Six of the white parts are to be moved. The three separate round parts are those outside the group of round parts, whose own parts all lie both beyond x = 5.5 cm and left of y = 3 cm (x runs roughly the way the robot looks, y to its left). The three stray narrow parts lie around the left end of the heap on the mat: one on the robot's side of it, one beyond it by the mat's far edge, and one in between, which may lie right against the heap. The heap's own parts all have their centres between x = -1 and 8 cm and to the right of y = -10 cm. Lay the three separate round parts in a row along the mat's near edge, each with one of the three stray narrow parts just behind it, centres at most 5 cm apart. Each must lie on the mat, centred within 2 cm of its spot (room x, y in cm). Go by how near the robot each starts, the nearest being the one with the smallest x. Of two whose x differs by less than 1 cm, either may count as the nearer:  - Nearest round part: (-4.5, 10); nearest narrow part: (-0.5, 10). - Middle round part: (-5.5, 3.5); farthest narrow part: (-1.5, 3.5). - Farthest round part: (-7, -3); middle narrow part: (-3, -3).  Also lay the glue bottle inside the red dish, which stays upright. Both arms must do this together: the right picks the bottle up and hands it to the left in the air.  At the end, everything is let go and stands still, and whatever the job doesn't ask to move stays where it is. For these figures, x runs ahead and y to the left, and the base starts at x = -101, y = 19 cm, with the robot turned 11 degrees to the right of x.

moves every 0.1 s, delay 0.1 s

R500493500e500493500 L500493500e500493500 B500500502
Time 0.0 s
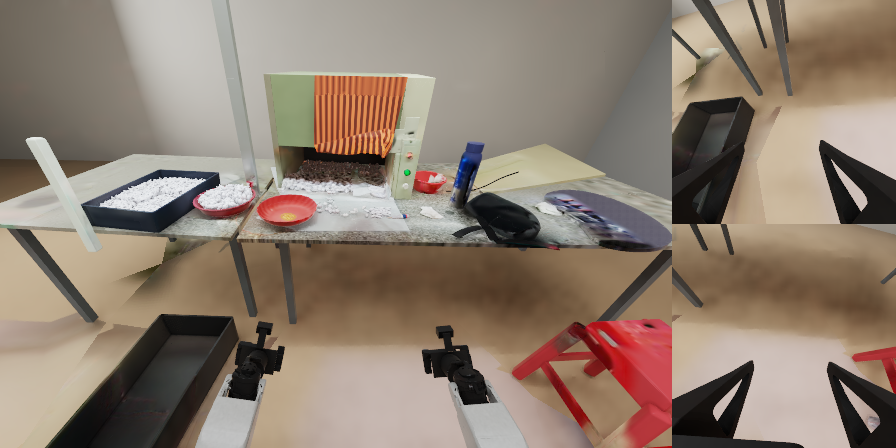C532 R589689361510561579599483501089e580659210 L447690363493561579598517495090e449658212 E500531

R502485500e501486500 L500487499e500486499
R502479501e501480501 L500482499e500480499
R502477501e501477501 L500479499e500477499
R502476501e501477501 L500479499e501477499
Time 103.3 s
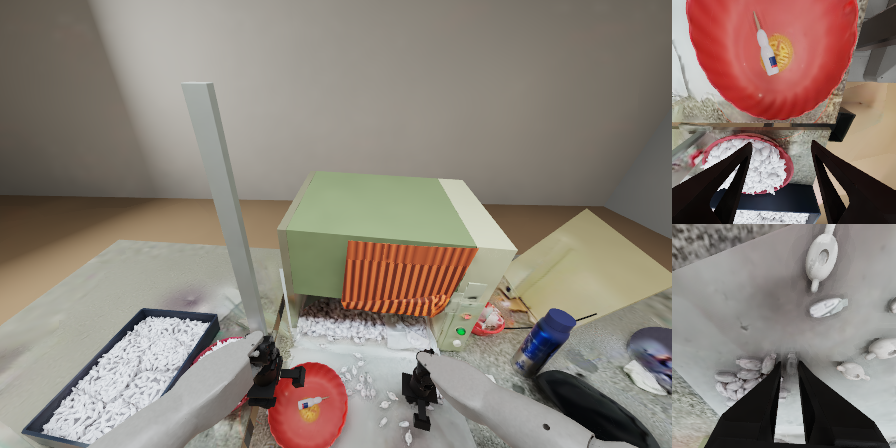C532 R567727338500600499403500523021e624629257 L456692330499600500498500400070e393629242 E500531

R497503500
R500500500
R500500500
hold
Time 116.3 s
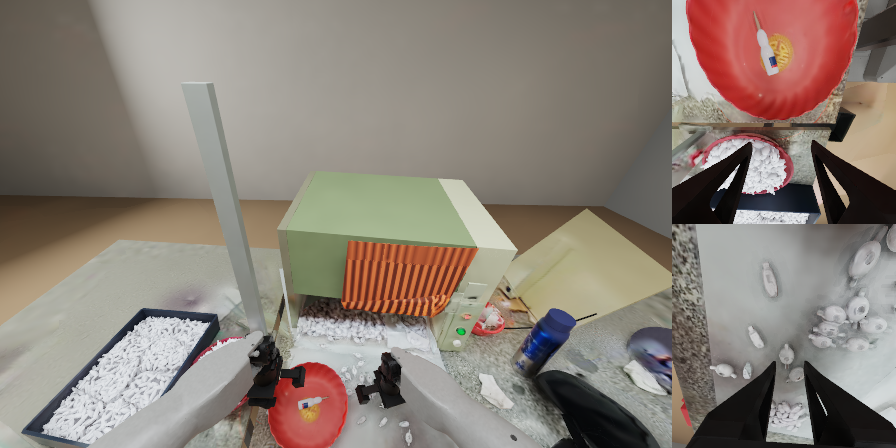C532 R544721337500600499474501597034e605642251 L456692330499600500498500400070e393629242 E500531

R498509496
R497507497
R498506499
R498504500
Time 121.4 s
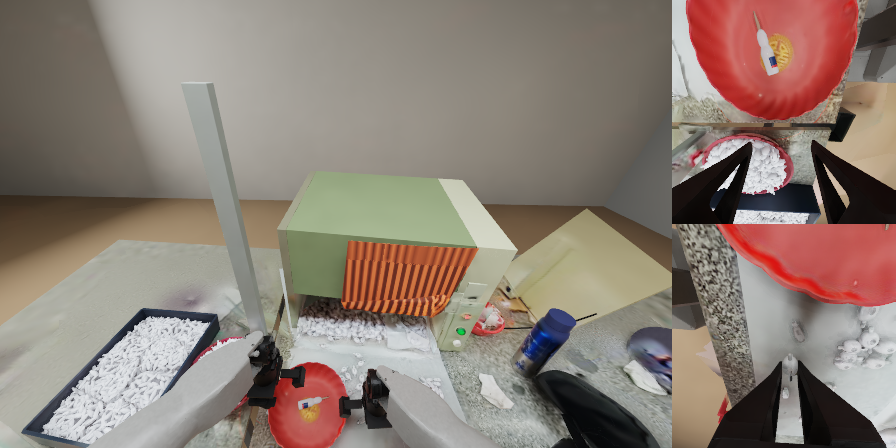C532 R530718322500600499496501600018e601647243 L456692330499600500498500400070e393629242 E500531

R486506487500505500490e480511479
R485509485499504501490
R489510488
R497509496
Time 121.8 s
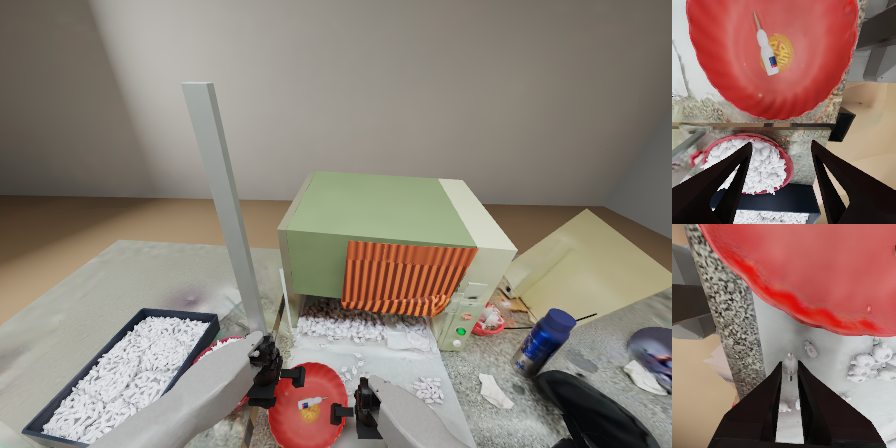C532 R525720317499600499501501600018e595650237 L456692330499600500498500400070e393629242 E500531

R500508500e486505488
R500507501e484506486
R495506496
R493508491
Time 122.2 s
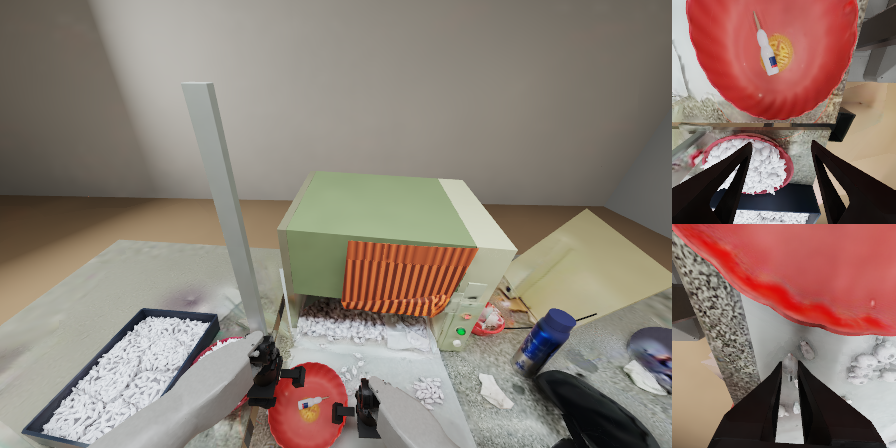C532 R526723319500600500503499600018e592652234 L456692330499600500498500400070e393629242 E500531

R498507497
R499505500e489503491
R498501500500500501514e490503492
R496500497500500501509
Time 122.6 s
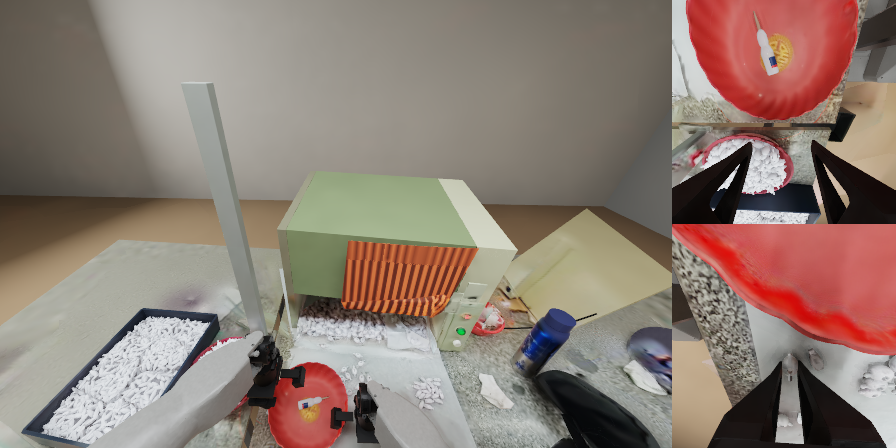C532 R525726318500600500502500600019e589653233 L456692330499600500498500400070e393629242 E500531

R496500495499499501506
R498499498
hold
R498499499
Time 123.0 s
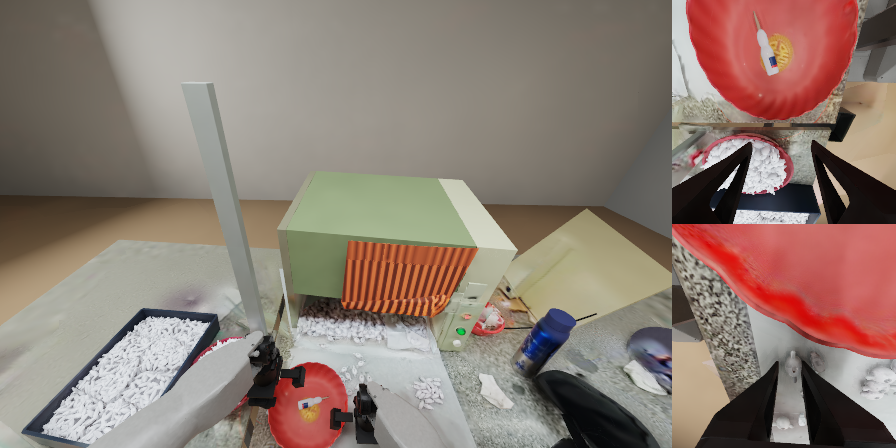C532 R525726318499600500502500600027e588654231 L456692330499600500498500400070e393629242 E500531

R499499499
R499498500
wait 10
R501484501
R502469502500501500500
R514473514501505499500
R528484528502509499500
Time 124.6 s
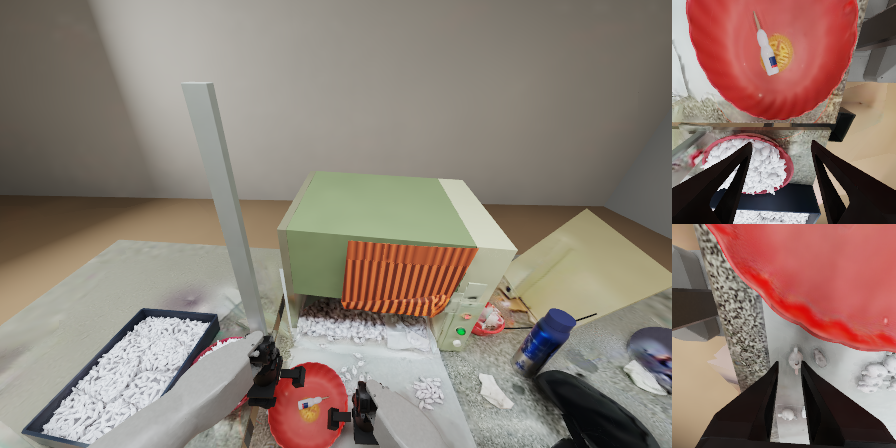C532 R523720316498600497502503600027e589653232 L456692330499600500498500400070e393629242 E500531

R534491531501510499500e499498504
R532494528501510499508e496499503
R526496525501509499508
R522499520499509500505
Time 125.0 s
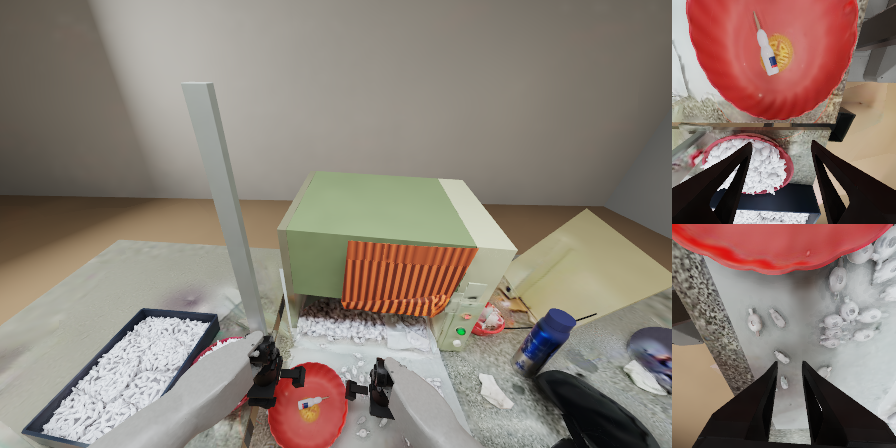C532 R536716329499600500516500599031e590652235 L456692330499600500498500400070e393629242 E500531

R526496525499510500500
R528493529501510499500
R524493526501508499500e492498509
R517496517500506500500e489499504
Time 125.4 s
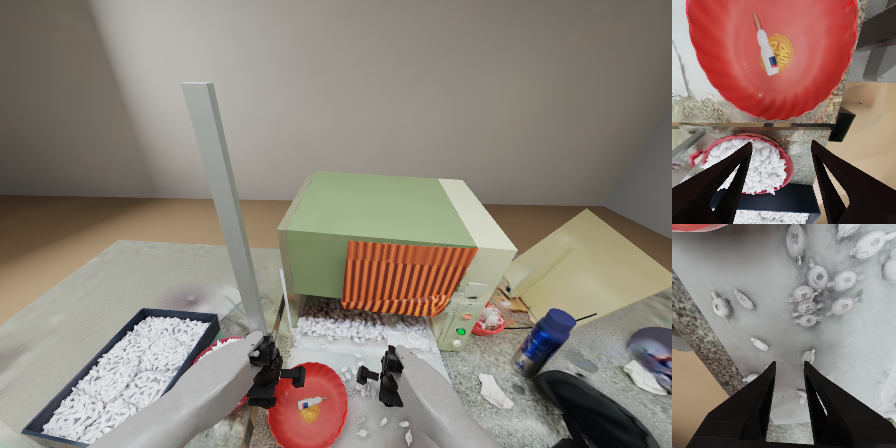C532 R546715337499600499528501596034e590651239 L456692330499600500498500400070e393629242 E500531

R510502511500504500500
R506507506499503500500
R508506508500503500500
R509503509501503500500
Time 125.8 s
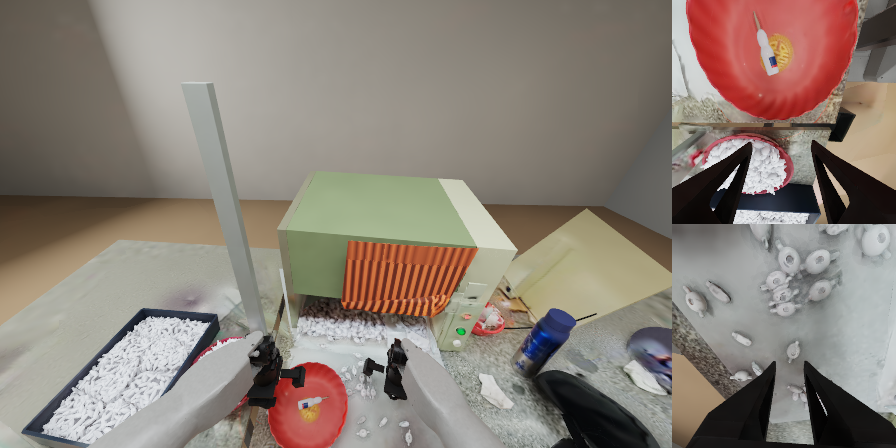C532 R550717341500600499533502594034e587652241 L456692330499600500498500400070e393629242 E500531

R507500508e489500501
R503502504e486501499
R498505501
R497509496
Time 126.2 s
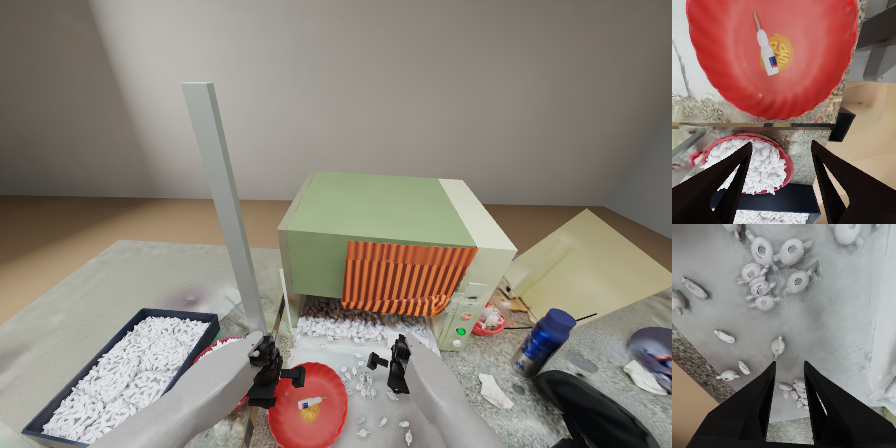C532 R553717345499600501535499593034e584652241 L456692330499600500498500400070e393629242 E500531

R501509497
R502505500
R501502500e491500499
Re492500498
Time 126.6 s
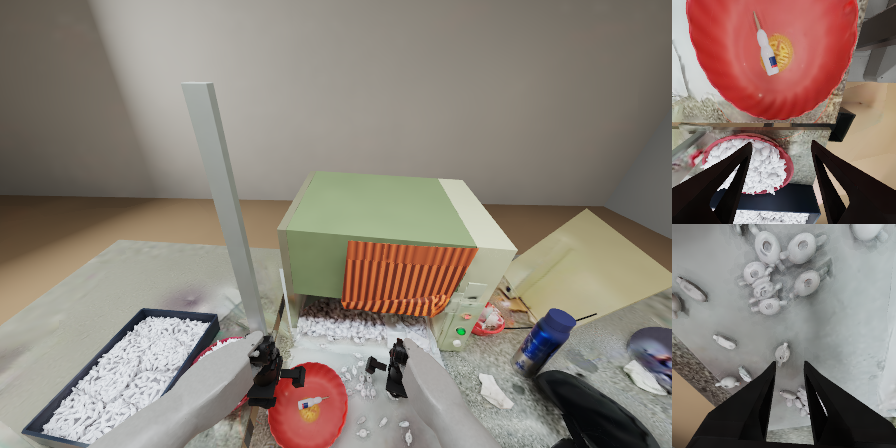C532 R552720344499600500535500594034e582652241 L456692330499600500498500400070e393629242 E500531

hold
hold
hold
hold
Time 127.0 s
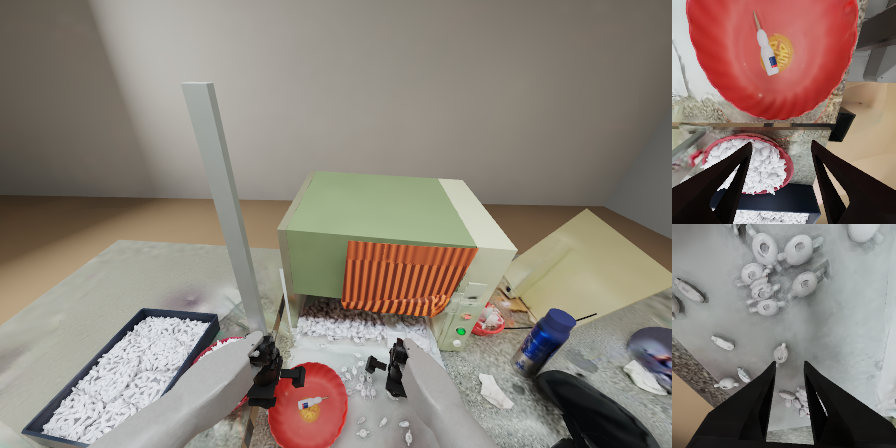C532 R552721344499600500535500594034e580653240 L456692330499600500498500400070e393629242 E500531

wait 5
R498502498500504500500
R496505496499507500500
R493508494499508500500
R492508495500508500500e477503491
R495506497500505500500e477502492
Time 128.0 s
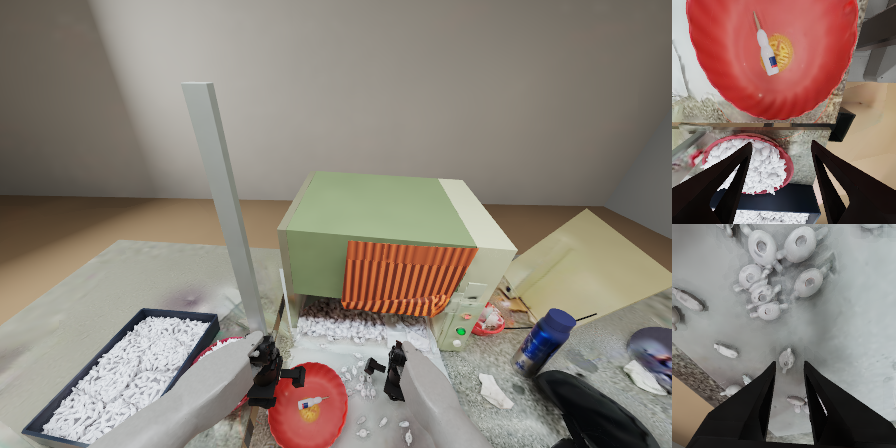C532 R551723343500600499543501590034e578653239 L456692330499600500498500400070e393629242 E500531

R493506497
R493504498
R498502501
R500501502e486500497
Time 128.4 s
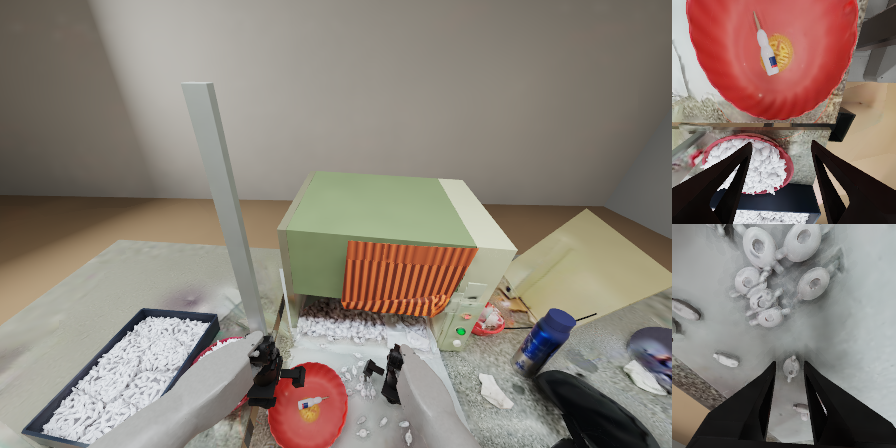C532 R550726342500600499546501589034e572654238 L456692330499600500498500400070e393629242 E500531

Re484500497
R495499500501500501475
R493499498500499501475
R498499499500500500487
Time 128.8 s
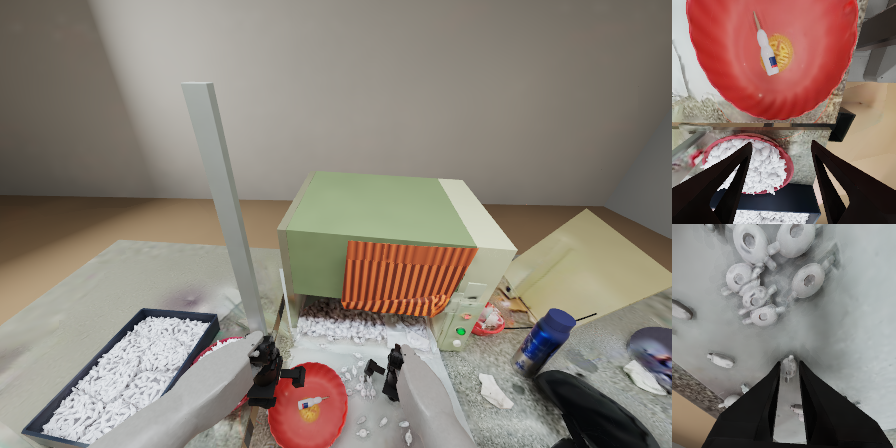C532 R551726342500600499546501589021e568654237 L456692330499600500498500400070e393629242 E500531

R499498501500500500491
R499498501500500500491
R499498501501500500491
R499494500
R499488500
R500483500
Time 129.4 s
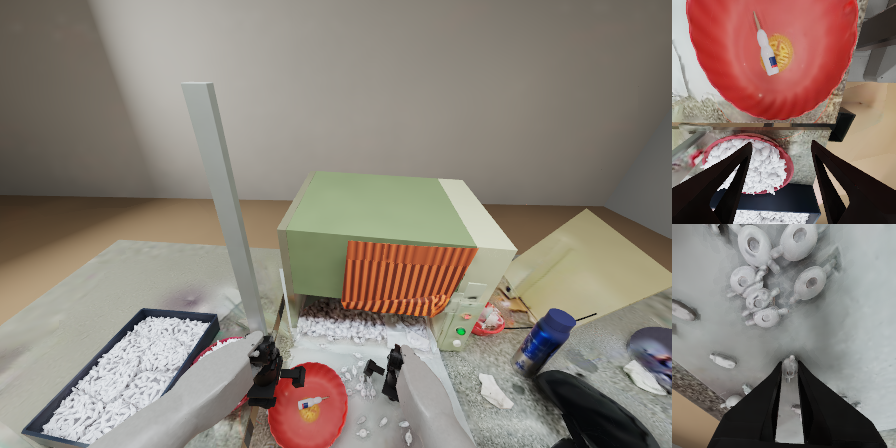C532 R550725342499600500546501589019e568654237 L456692330499600500498500400070e393629242 E500531

R502480501
R505487501e496499498
R504495500e494499498
R499499498
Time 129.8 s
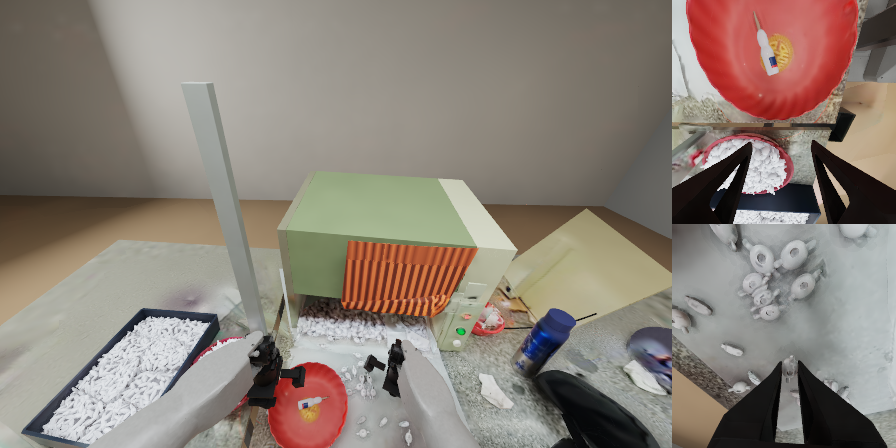C532 R551720343500600501546499589019e569654236 L456692330499600500498500400070e393629242 E500531

R496499498
R497499499
R498499500
R499498500
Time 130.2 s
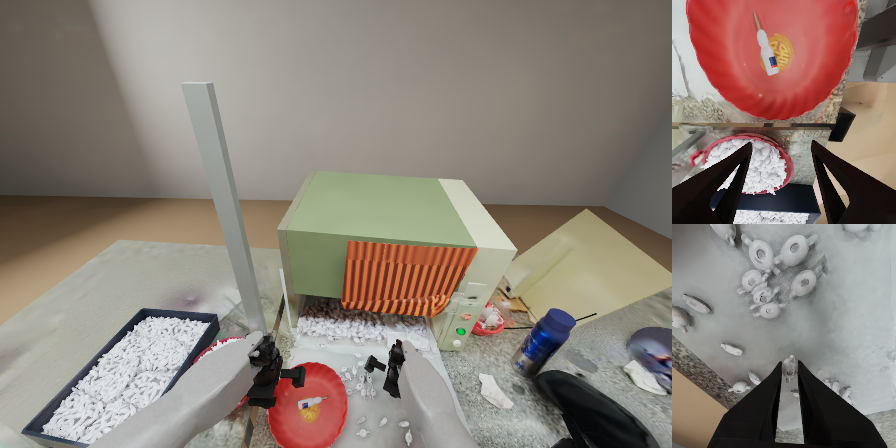C532 R551720342500600500547500589019e568655236 L456692330499600500498500400070e393629242 E500531

hold
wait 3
R497498492499496500490
R494497484499492500490
R492497475500488500490
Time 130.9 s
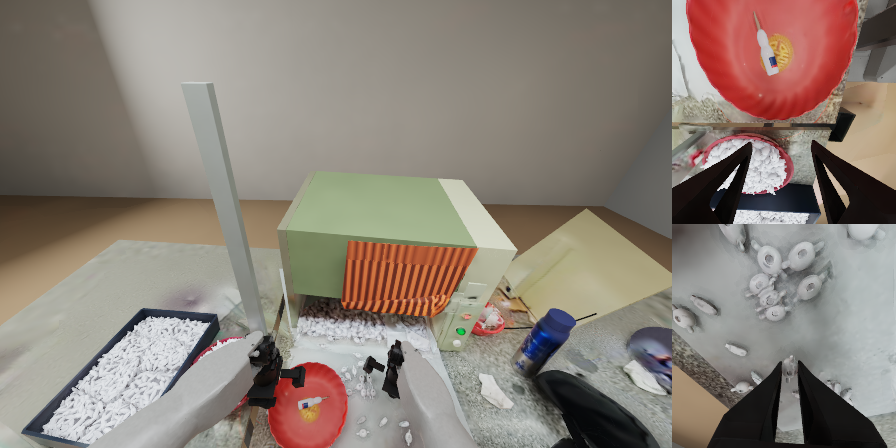C532 R549719341499600500543501590019e568655234 L456692330499600500498500400070e393629242 E500531

R494498470500487499490
R494499466500485499490
R492498464500483499490
R493497466500484499490
